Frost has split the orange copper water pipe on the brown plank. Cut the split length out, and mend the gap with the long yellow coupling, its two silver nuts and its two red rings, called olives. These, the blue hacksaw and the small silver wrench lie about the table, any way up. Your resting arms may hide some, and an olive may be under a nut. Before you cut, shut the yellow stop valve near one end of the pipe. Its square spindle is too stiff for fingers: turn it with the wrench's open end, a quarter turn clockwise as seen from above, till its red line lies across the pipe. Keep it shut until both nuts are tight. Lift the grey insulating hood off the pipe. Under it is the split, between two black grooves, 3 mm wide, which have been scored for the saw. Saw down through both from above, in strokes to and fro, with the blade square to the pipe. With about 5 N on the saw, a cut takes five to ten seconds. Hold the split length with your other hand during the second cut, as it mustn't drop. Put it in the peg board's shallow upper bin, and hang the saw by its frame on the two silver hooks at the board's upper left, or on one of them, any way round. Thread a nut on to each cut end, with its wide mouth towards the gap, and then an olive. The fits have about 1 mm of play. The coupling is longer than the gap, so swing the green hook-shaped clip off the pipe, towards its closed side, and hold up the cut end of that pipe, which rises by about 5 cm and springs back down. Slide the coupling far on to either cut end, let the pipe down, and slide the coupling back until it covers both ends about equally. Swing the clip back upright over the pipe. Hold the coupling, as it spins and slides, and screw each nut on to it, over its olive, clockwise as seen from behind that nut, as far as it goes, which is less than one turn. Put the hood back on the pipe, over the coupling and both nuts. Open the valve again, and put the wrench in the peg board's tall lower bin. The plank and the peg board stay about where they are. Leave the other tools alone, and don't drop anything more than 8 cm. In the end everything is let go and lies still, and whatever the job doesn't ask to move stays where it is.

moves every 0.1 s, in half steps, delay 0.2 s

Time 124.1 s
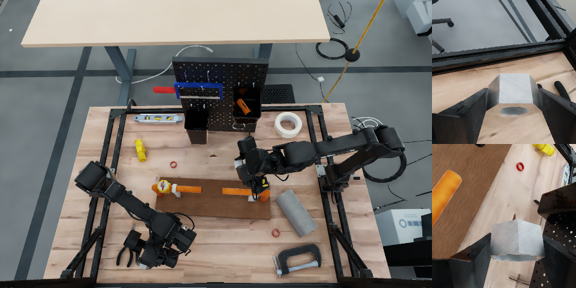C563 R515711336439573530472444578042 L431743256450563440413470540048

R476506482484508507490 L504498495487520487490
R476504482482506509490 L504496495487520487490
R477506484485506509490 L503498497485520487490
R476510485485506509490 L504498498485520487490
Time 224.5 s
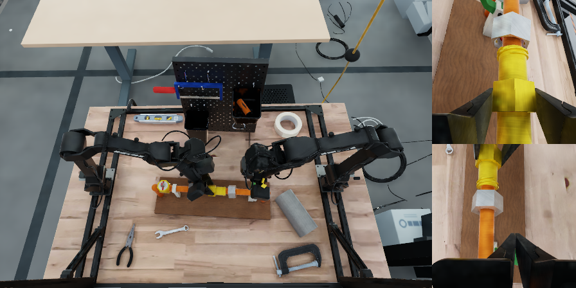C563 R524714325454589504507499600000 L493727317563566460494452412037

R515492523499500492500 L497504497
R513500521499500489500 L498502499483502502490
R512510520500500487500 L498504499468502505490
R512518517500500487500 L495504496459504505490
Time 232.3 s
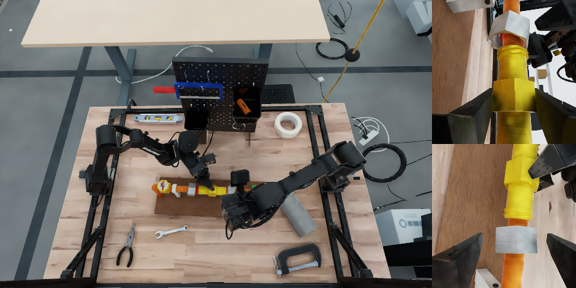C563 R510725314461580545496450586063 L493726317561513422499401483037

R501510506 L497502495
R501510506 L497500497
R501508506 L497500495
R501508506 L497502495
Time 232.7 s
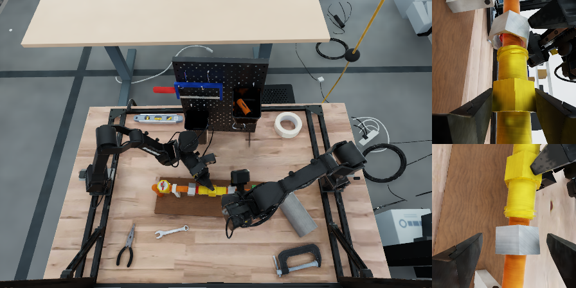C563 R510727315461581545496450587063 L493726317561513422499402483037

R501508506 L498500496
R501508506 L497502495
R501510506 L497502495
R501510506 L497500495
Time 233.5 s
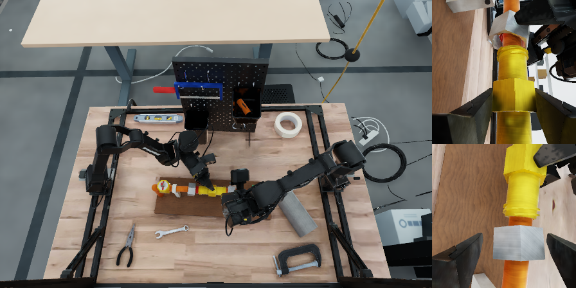C563 R510730317461581545496450587063 L493726317561513422499401483037

L498502496
L497502495
L498500496
L497500495
hold
L497502495
R500502500 L497502495
R502504501 L497502495
R500502503501500498466 L497500497
R500500503502502501466 L497502495
R497498500502502501477 L497502495
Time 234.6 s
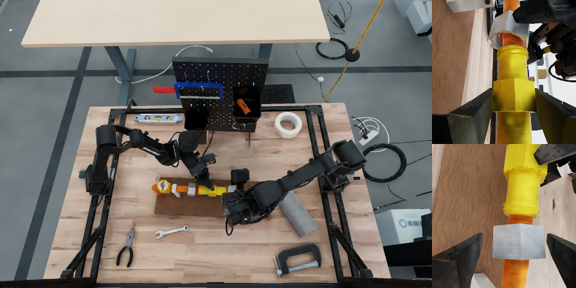C563 R511730317461581545496450586058 L493726317561513422499401483037

R498500499500500500488 L498500496
R500500500500500500488 L497502495
R499502502500500500488 L497500495
R497498500501500514490 L497500495
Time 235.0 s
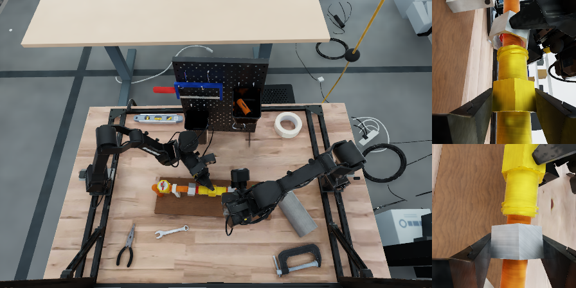C563 R510730318461580546496449586042 L493726317561513422499401483037

R497498500501500527490 L497502495
R497498500500500528490 L498500496
R498498499501500521490 L497502495
R497498500518500510490 L497502495
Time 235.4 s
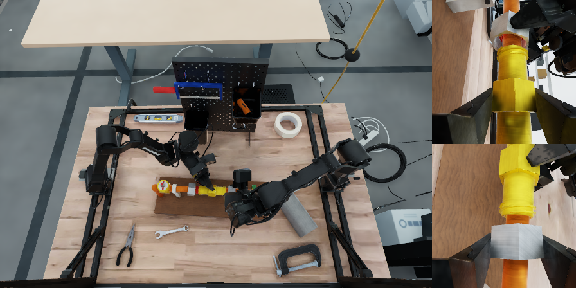C563 R510729318452575546502448586042 L493726317561513422499401483037

R496498502534500502490 L497502495
R495498503543500499490 L497502495
R495498503541502497490 L497500495
R495498503541502497490 L497500495
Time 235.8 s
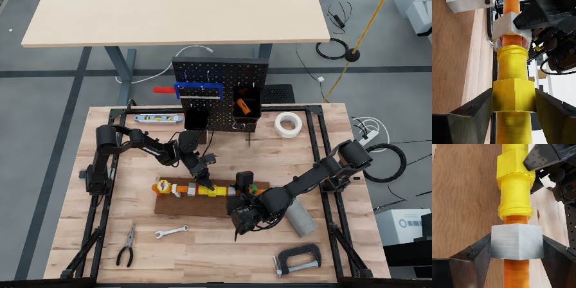C563 R509729318447564556505437577042 L493726317561513422499401483037

R495498503541500497490 L498502496
R493496502543500499490 L498504496
R493496502543500499490 L497500495
R494496501541502497490 L497500495
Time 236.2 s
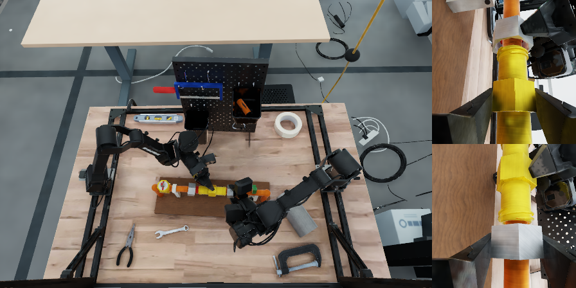C563 R508728319448546572503417556042 L493726317561513422499401483037

R494498501541502497490 L497502495
R494496501541500497490 L497502497
R493496502543500499490 L497502495
R492498501525500498490 L498502496
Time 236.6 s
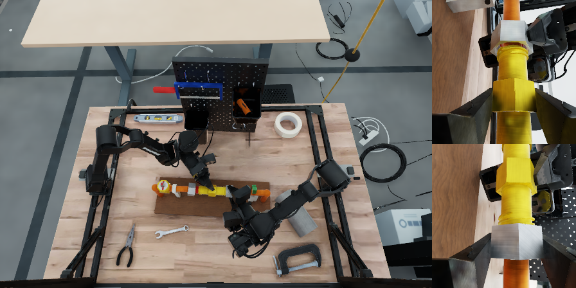C563 R507728319449525582501404529042 L493726317561513422499401483037

R490498500507500501490 L498500496
R491498498 L497502495
R497502497 L498502496
L499500494
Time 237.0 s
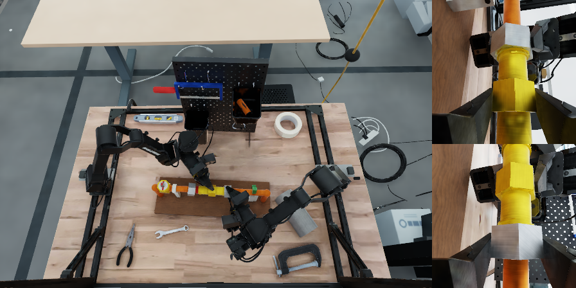C563 R506727319448513585500401515042 L493726317561513421499401483037

L499500494
L499500494
L499502494
L499500494
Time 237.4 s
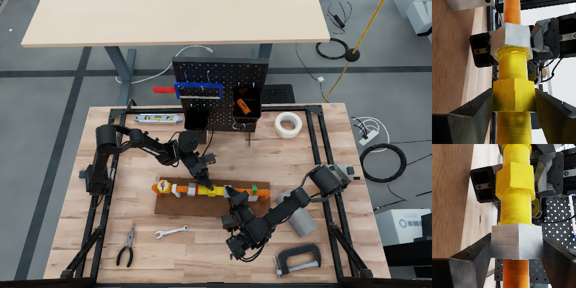C563 R506727319448513585500401515042 L493726317560513421499401483037

L499500494
L499500494
L499500494
L499500494
R498502499487500503490 L501500493515500497490
R498502499472500506490 L500502490532500495490
R498502499464500506490 L501502493541500495490
R498500499463500504490 L501502493539500496490
R498504499463498501490 L499504492540500499490
R497502497463498504490 L499502494541500497490
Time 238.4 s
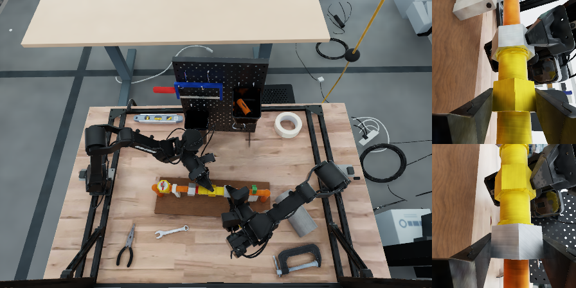C563 R506728319448526582503405532042 L493726317562528426497407463037

R497502497463500504490 L499502494541502497490
R497502497465500502490 L498504493539502496490
R497500497463498504490 L498504496539500496490
R497502497465498502490 L499504494539500496490
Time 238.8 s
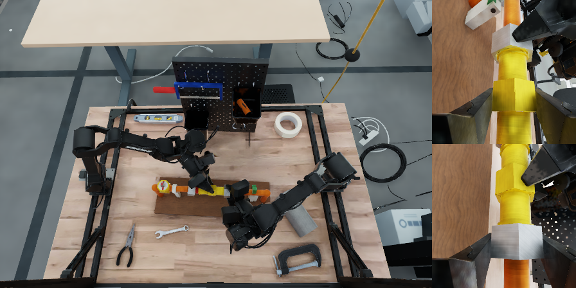C563 R506728319448545573504416555042 L493727317562547437496422438037

R497502497465500502490 L498504496540500499490
R497502497465498502490 L498504496540500499490
R497502497463498504490 L498504496540500499490
R497500497463498504490 L498506496540500499490
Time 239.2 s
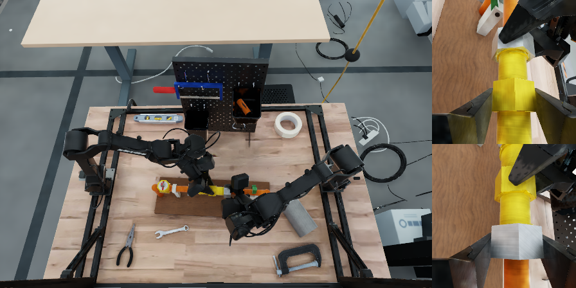C563 R505729318447560559505432574042 L493727317563561453495443418037

R497502497463500504490 L498504496538500498490
R498502499465500502490 L498504499538500498490
R497500497465498502490 L498504499540500499490
R498500496465498502490 L498504499541500497490
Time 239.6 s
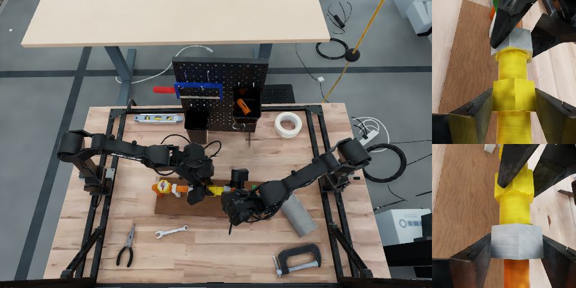C563 R505729318445572543507453588042 L493727317564571472494468406037

R500502497472500503490 L498506499533500498490
R498502496477500502490 L498504499524500499490
R498500499482500500490 L496506499521500499490
R498498499480498502490 L497504500521500499490
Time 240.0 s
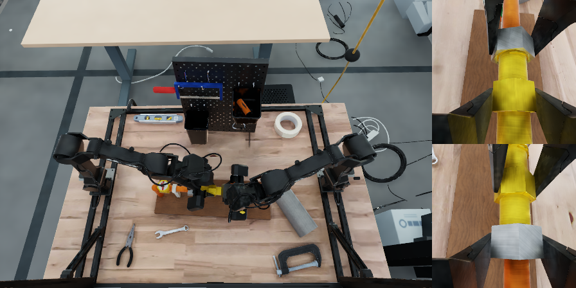C563 R505729317444579526508473596042 L493727317566575490493492401037

R498500499480498502490 L498504499523500501490
R498500499482500500490 L498504499521500499490
R498500499482500500490 L498502499521500499490
R498500499480500502490 L496506499520500501490
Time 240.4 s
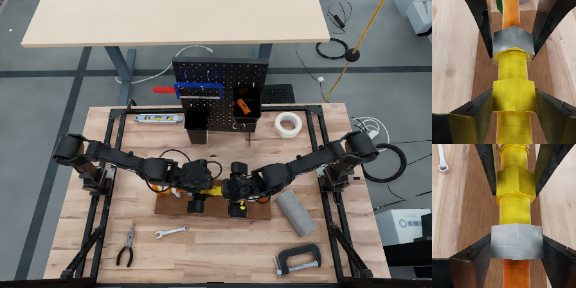C563 R505729317443581515507487599042 L493727318566575501493508401037

R498500499480498502490 L499504502521498499490
R498502499482498500490 L499504502521498499490
R500500497482500500490 L497504500523500501490
R500498497480500502490 L500502500523500501490
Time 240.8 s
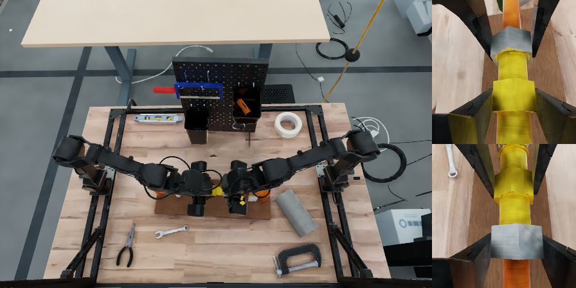C563 R504729317443582504507500600042 L493727318567573512494522403037

R498500499480500502490 L500504500521500499490
R500500500480500502490 L500502500521500499490
R498498499482500500490 L499504502524498499490
R500500497482498500490 L499504502523498498490
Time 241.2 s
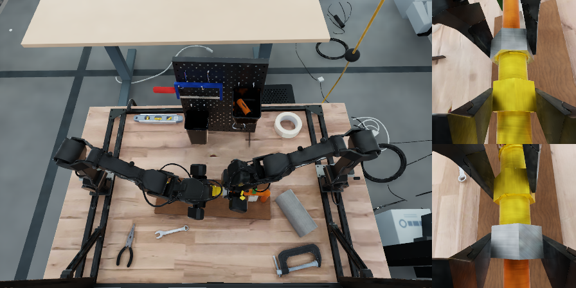C563 R504729316442581493507514599042 L493727318567570523494536407037

R500500497480498502490 L497504500521500499490
R500500500480500502490 L497504500523500501490
R498500499486500501490 L500502500516500500490
R500500500500500500490 L500500500500500500490
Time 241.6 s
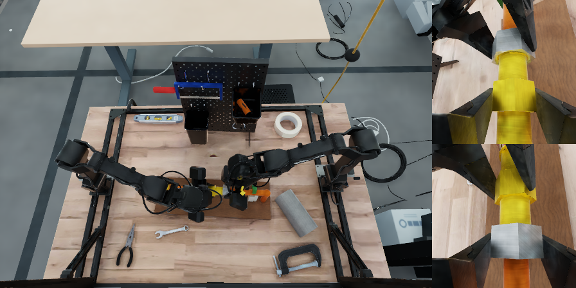C563 R504729316441579483507526596042 L493727318568565533495550413037

R500500500500500500490 L500500500500500500490
hold
hold
hold
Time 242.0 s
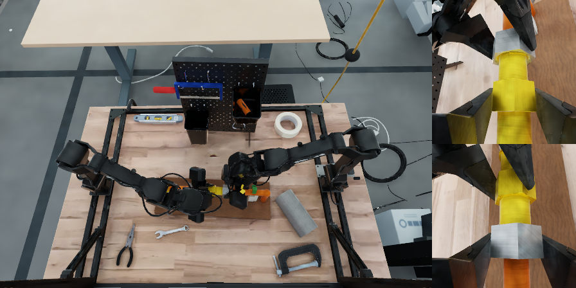C563 R504729316441578481507529595042 L493727318568564535494553415037

hold
L500500500500500500528
L500500503500500500528
L500500500500500500522
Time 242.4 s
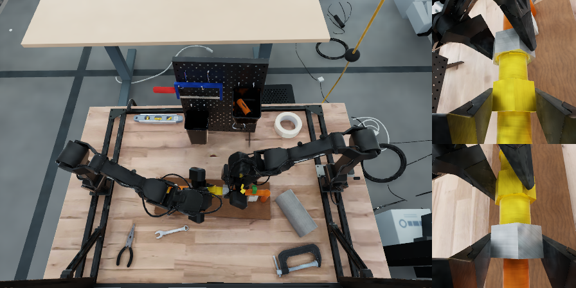C563 R504729316441578480507529595042 L493727318568563536495553416039

hold
hold
hold
L499504502
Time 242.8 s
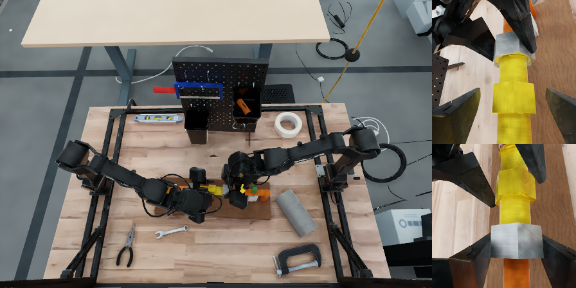C563 R504729316441578480507530595042 L493726318569563536495554416063

L486506504496500502500
L476508507490500502500
L471510507487500503500
L474510507489498504500
L473508504489498504500
L475502502489500504500
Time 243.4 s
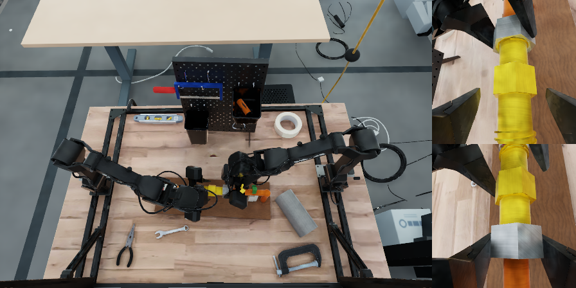C563 R504729316441578480507530595042 L489728319568566532494549413063

L476502501489500504500
L479504501490500502500
L479504501490500502500
L482502500493500502500
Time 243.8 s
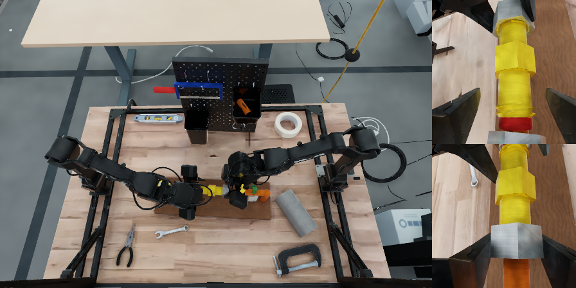C563 R504729316441578480507530595042 L484728319566570528494542410063

L483502502493498502500
L489502501
L490500500494500501500
L489502501
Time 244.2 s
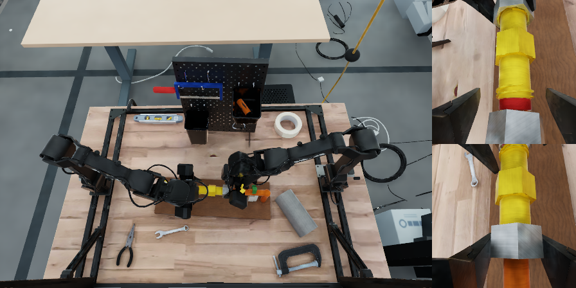C563 R504729316441578480507530595042 L481728319565572525494538408063

L489502501496500502500
L489502501496500502500
L489500501495500503500
L490500500
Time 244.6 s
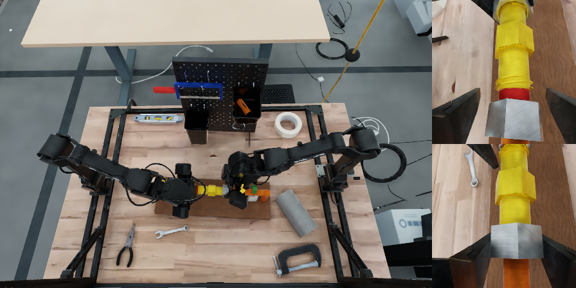C563 R504729316441578480507530595042 L479728319565572523494535407063

L492500501493500502500
L492502501489500501500
L489502501487498503500
L488502498487500503500
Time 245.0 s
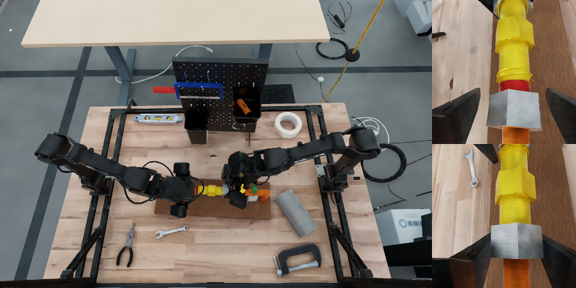C563 R504729316441578480507530595042 L477728320564574520493531405063

L492500501489500504500
L492502501490500502500
L496500499478500505500
L497502497467500509500
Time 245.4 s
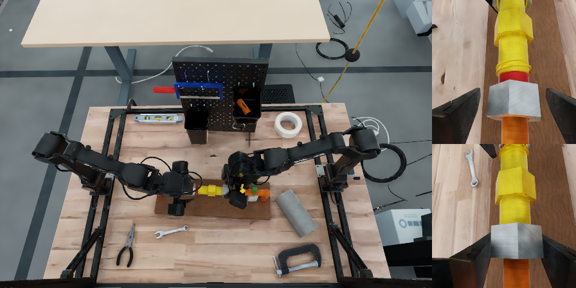C563 R504729316441578480507530595042 L475729320563577514493523403063

L498502496471500523500
L497504497483500533500
L497504500493498531500
L498504499495498525500
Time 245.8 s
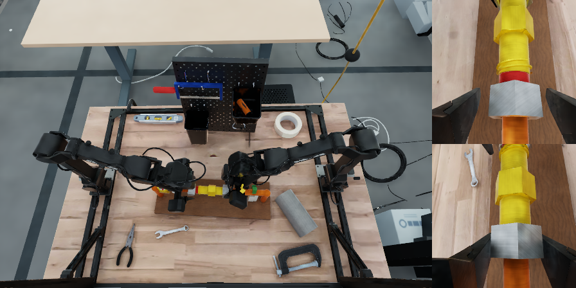C563 R504729316441578480507530595042 L475729319554584500493505400063

L498504499497500513500
hold
hold
hold
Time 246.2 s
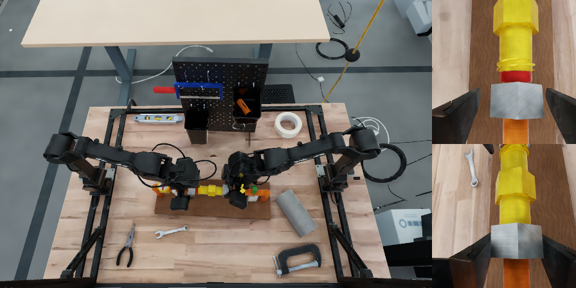C563 R504729316441578480507530595042 L474729319542591498493501400063

hold
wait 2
R500500500500500500519
R500500500500500500519
R502500501500500500515
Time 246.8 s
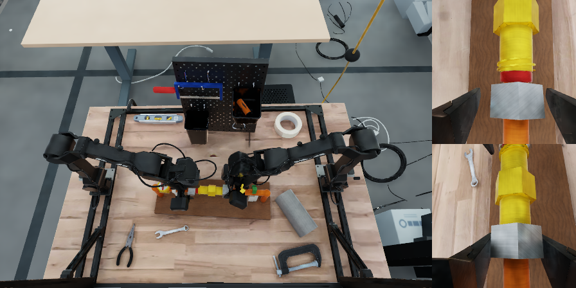C563 R504729316441578480507530595043 L474729319542591498493501400063

hold
hold
hold
hold
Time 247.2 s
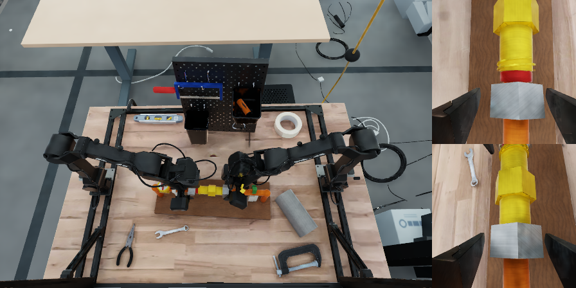C563 R504729316441578480507530595059 L474729319542591498493501400063

R500500500516500500500
R499500502533502501500
R499498504542502503500
R499500504543502502500
R493502505541502500500
R487498503540502502500
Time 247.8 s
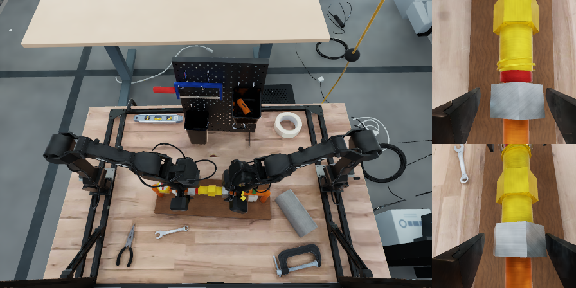C563 R504729316440580497507509599059 L474730319542591498493501400063

R483500502533502501500
R480498502526500500500
R483500504518500500500
R485500503517500501500
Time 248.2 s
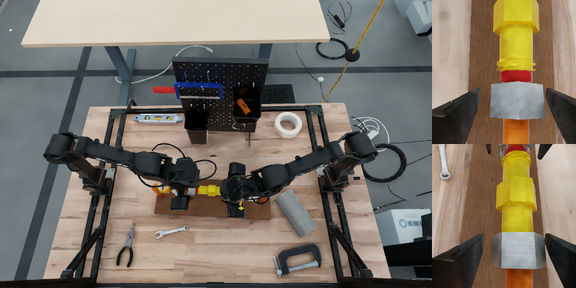C563 R502729317440578517507484598059 L474730319542591498493501400063

R483498502517500501500
R483498502517500501500
R487498503512500502500
R489498501510502500500
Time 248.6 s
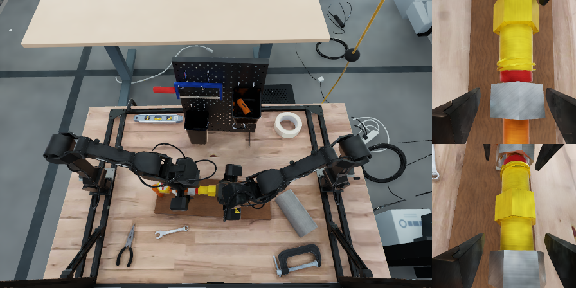C563 R498729317439575526506472596059 L474730319542591498493501400063

R487498503510502500500
R489498501510500500500
R490502502510500500500
R490502502511500499500
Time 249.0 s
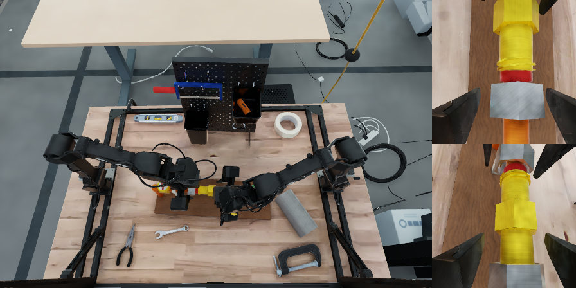C563 R496729318439573532507464593059 L474730319542591498493501400063

R492500501510500500500
R493500499508500499500
R492500501510500500500
R489500501510500500500
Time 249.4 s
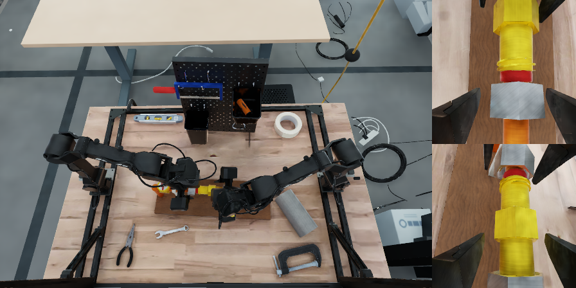C563 R494729318439570537506458591059 L474730319542591498493501400063

R489500501511500499500
R489500501510500500500
R492500501510500500500
R494500501506500499460
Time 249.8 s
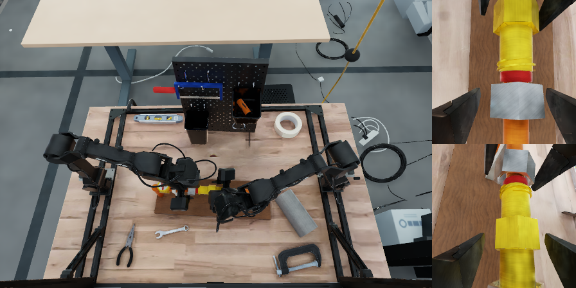C563 R492729318439567542506452587059 L474730319542591498493501400063

R497498500503500500460
R500500500500500500472
R502502501500500500483
R500502500500500500483
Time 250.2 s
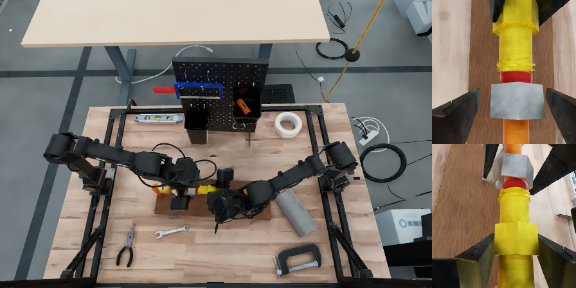C563 R491729319439566544506448585037 L474730319542591498493501400063

R502502501500500500483
R500502500517500498490
R502502501534502497490
R500502503542502496490
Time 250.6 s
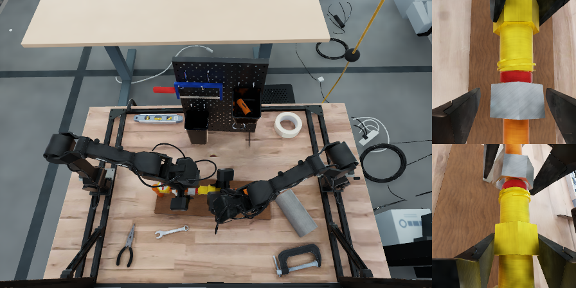C563 R491729319438565545506447585037 L474730319542591498493501400063

R500500503541500497490
R500500500541500497490
R500498503541502497490
R500498503541502497490
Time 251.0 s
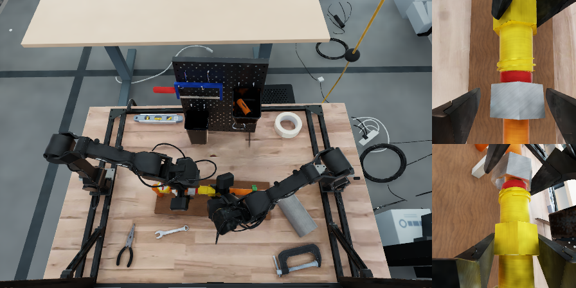C563 R491728319439551561505426567037 L474730319542591498493501400063

R500498500541502497490
R502500501544502497490
R500500503542502496490
R500500500541500497490
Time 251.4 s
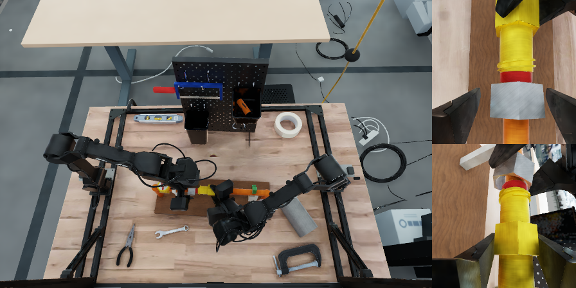C563 R491728320440533573503410543037 L474730319542591498493501400063

R500498500541500497490
R500500500525500498490
R501500498508500499490
hold
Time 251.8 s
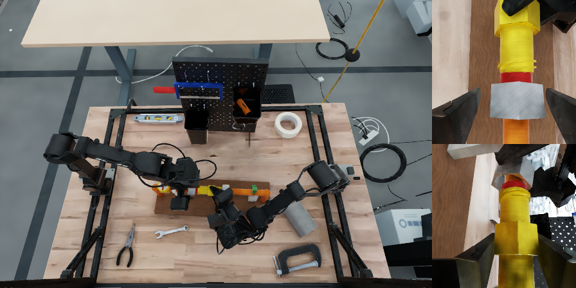C563 R491727320440512579501401517037 L474730319542591498493501400063

hold
hold
hold
hold
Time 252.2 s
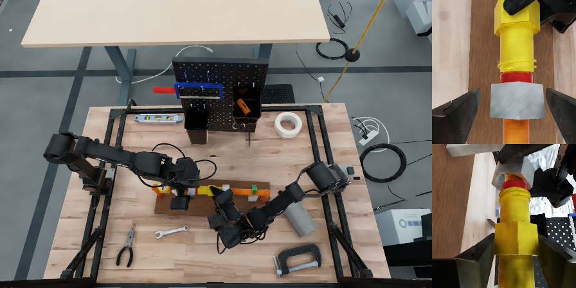C563 R491727320440511580501401515037 L474730319542591498493501400063

L498498499497500500500
L495496496494500501500
L498498496496500499465
L498500499498500499465
L499502502500500500477
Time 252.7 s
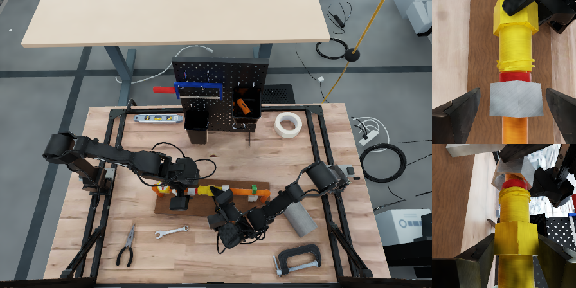C563 R491727320440511580501401515037 L474729319542591496493499400058

L499502502499500502488
L500500500500500500488
L500502500500500500488
L500500500500500487490
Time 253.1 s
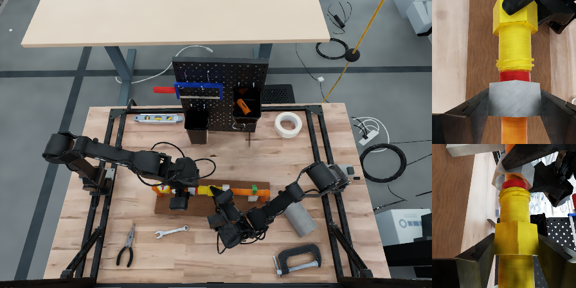C563 R491727320440511580501401515037 L474729319542591495493498400042

L502498501499500473490
L501498498497500472490
L501496498498500477490
L501498498484500492490
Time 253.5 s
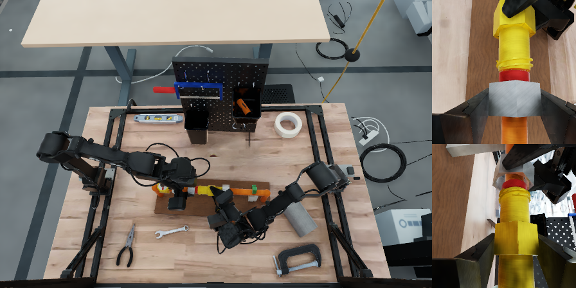C563 R491727320440511580501401515037 L474729319552585495493498400042

L503500500469502500490
L504498498459502503490
L504500495459502503490
L504500495458502504490
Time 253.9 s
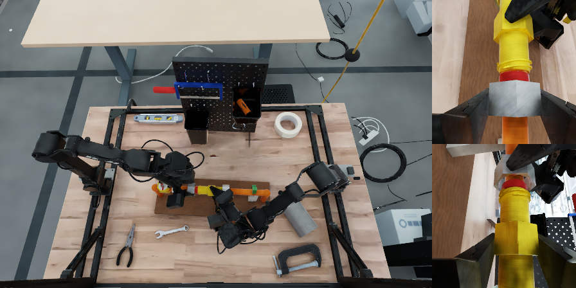C563 R491727320440511580501401515037 L475728319557580483493484401042

L504500495458502504490
L504500498459502503490
L505500497459502503490
L503500497459502503490
